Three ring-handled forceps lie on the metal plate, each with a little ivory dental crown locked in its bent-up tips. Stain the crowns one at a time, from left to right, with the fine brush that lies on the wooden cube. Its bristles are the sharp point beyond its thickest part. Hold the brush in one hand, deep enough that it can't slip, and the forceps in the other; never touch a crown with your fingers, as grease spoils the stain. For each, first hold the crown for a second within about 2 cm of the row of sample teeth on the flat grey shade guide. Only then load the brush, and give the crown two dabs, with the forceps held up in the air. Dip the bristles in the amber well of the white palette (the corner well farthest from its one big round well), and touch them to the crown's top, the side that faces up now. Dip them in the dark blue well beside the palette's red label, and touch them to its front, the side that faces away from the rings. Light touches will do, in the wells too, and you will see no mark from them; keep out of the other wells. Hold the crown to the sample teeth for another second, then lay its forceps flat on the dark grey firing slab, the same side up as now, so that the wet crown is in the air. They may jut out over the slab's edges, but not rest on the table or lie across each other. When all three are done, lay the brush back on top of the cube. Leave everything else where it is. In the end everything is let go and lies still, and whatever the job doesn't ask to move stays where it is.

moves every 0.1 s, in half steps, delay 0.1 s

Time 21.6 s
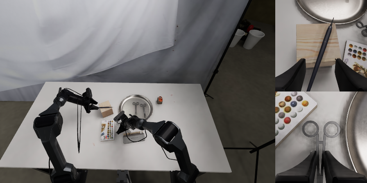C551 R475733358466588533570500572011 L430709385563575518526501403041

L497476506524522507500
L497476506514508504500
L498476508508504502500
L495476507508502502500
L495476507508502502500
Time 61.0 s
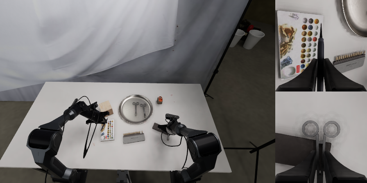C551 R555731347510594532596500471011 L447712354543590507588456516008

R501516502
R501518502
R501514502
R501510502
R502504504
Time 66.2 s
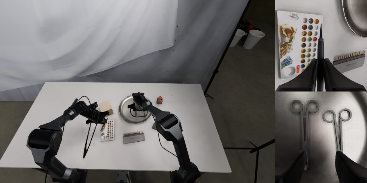C551 R504727388501595530600499498043 L447712354543590507588456516008

R476466518504496503500
R477466517
R479466516504496503500
R477466517504496503500
R478466514504496503500
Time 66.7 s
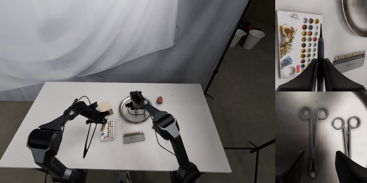C551 R500727391501596529600499500043 L447712354543590507588456516008

R482466512505496504500
R486466508505498504500
R489464506505498504500
R491464505505500504500
R491464505
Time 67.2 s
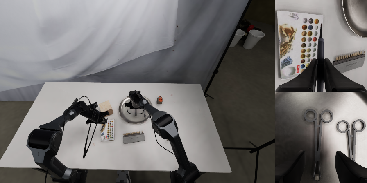C551 R499727392500596529600499501043 L447712354543590507588456516008

R492466507506498503500
R494468506
R495474503
R496480505
R497488504
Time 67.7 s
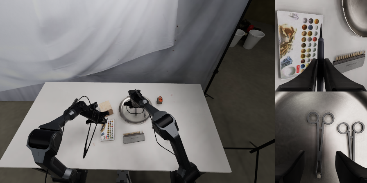C551 R498724392499595531600501502043 L447712354543590507588456516008

R500496500
hold
hold
R502504499
R502504499
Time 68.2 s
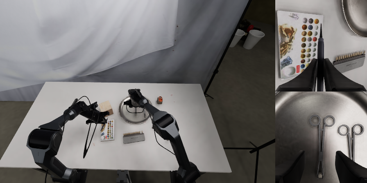C551 R498723393498595532600501502043 L447712354543590507588456516008

R502504499
R504522507500502500495
R505540518500502500495
R503552521500502500488
R502556524500502500490
R503548526503504501494
R503536526
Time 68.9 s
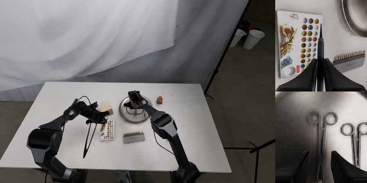C551 R498731393500596529600500502029 L447712354543590507588456516008

R503526526505504502500
R504522523504504503500
R503520521
R504520520
R503522521
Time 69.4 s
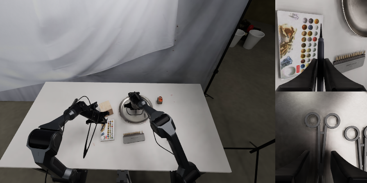C551 R498735395500596530600499502029 L447712354543590507588456516008

R502520520
R503514519
R502508517
R504504516
R503506514
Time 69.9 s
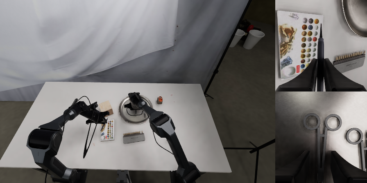C551 R498737396500596530600500502029 L447712354543590507588456516008

R503506514
R504504511
R503504505
R501504502
R500504500
